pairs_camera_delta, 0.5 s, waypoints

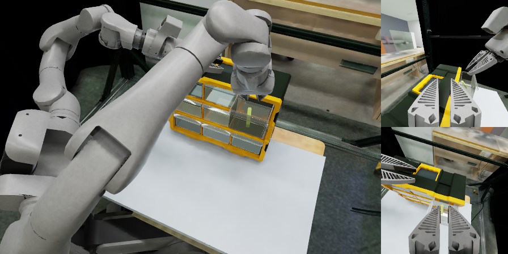R 181 -88 828, 22 21 95, 97 4 -23, 24. L 87 -195 904, 94 26 20, -6 74 -67, 36. Camera 897, 0 -67 -74

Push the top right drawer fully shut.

R: position x=-35 y=+76 z=-25 rotation rx=+2.4 ry=-17.4 rz=-28.1 grip=+2 | L: grip=+2
